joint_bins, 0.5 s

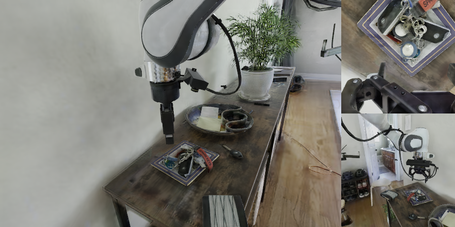R joints 16 33 -12 -98 8 130 -37, 667 55 114, -1 0 -100, -59 81 0, 88. Camera 384 430 395, 54 -74 -41, -83 -56 -8

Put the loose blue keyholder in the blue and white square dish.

done
